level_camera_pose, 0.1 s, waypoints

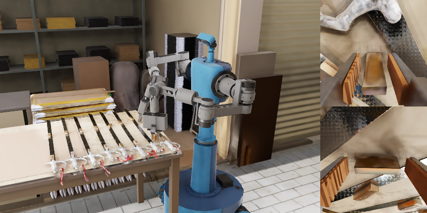R -131 783 1913, -30 95 8, -25 1 -97, 53. L -27 775 1600, 2 100 10, -96 -1 27, 26. Camera 806, 0 34 94, 100 0 0
R467696728470595508475501403053 L493694650502600510404499527026

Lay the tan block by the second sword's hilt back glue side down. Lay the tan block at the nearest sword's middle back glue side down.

R467695729479598506475501403051 L494694651500600501404500528025
